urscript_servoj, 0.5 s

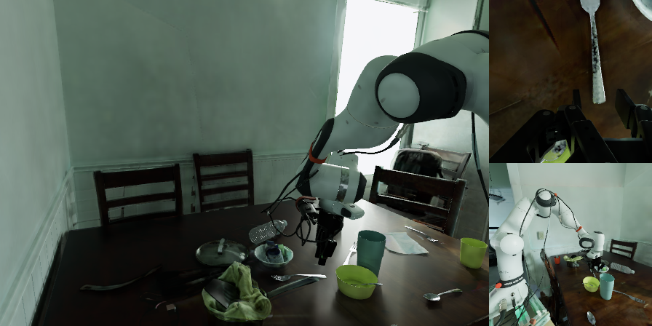R joints 7 34 -36 -119 47 142 80, 264 522 76, -10 11 -99, 78 62 -1, 40. Camera -563 163 573, 75 62 -22, 64 -77 2
servoj([0.1263, 0.5975, -0.6228, -2.0723, 0.8207, 2.4719, 1.3963])
rq_move(139)

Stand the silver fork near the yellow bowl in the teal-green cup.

servoj([0.0378, 0.6999, -0.5276, -1.9990, 0.8808, 2.5015, 1.2207])
